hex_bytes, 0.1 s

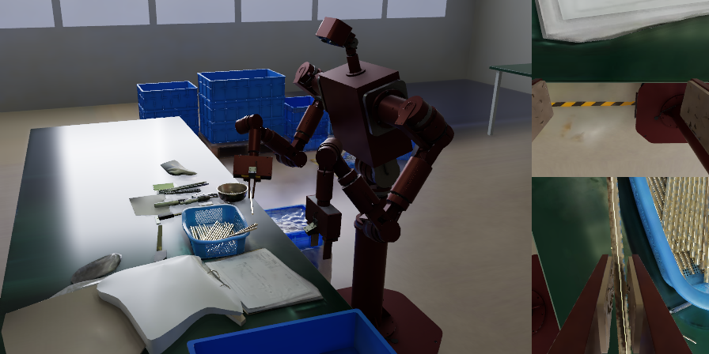R -53 732 1820, -6 82 -57, -100 -6 1, 7. L 160 735 1406, -2 100 2, -35 -3 94, 74. Camera 853, 0 34 94, 100 0 0

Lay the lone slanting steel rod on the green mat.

73777D8A37F37F380FFFF80080080080080080000A
